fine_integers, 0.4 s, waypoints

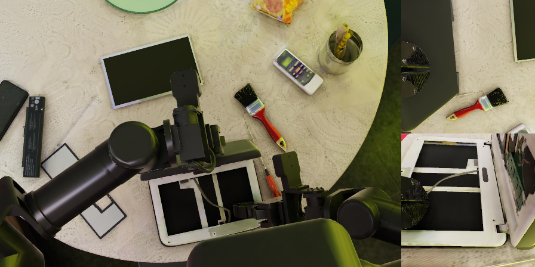R 140 -45 18, 19 55 -81, 0 -82 -57, 1. L 278 -15 170, -2 -18 -98, -10 -98 18, 5. Camera 162 41 1223, 15 -4 -99, -27 -96 0
14028,-4539,1840,-25297,814,-2465,140,27834,-1465,16968,29557,-1515,-103,458

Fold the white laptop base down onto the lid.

13987,-5029,1210,-25463,810,-2486,363,25979,-1295,16356,29567,-1594,-249,384
